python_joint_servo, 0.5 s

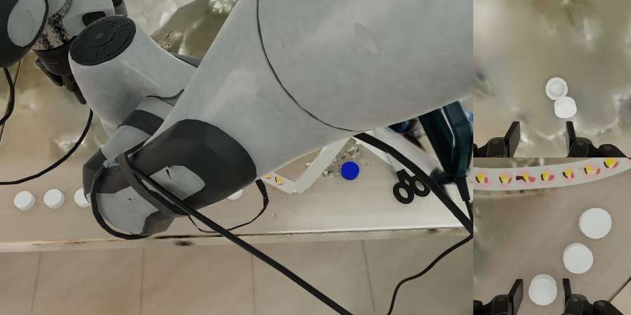R joints 71 33 -10 -111 10 144 108, 299 160 17, 0 0 -100, -81 -59 1, 45. L joints -2 5 -10 -146 2 150 11, 446 287 71, 0 0 -100, -42 -91 0, 52. Camera -17 8 700, 47 7 -88, -3 -99 -10
right.servo_j([1.241, 0.582, -0.178, -1.933, 0.177, 2.505, 1.886])
right.gripper.move(0.045)
left.servo_j([-0.036, 0.082, -0.173, -2.542, 0.038, 2.615, 0.186])
left.gripper.move(0.052)

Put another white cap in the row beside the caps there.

right.servo_j([1.246, 0.466, -0.197, -2.011, 0.151, 2.471, 1.842])
right.gripper.move(0.046)
left.servo_j([-0.053, 0.048, -0.182, -2.662, 0.006, 2.816, 0.116])
